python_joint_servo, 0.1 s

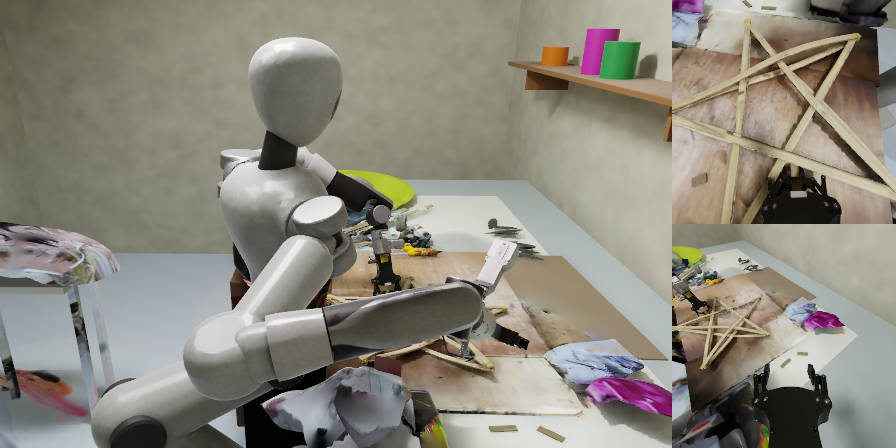R joints -70 31 82 -126 49 34 54, 254 -437 276, 75 31 -58, 38 -93 -1, 69. L joints -87 37 124 -68 -41 -4 -53, 434 168 26, -12 -44 -89, -97 25 0, 15. Camera -434 -1036 818, 46 82 -35, 87 -49 0
right.servo_j([-1.229, 0.539, 1.425, -2.202, 0.858, 0.593, 0.950])
right.gripper.move(0.069)
left.servo_j([-1.518, 0.647, 2.166, -1.191, -0.714, -0.076, -0.925])
left.gripper.move(0.015)

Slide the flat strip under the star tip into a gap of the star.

left.servo_j([-1.518, 0.655, 2.166, -1.196, -0.715, -0.072, -0.921])
left.gripper.move(0.030)
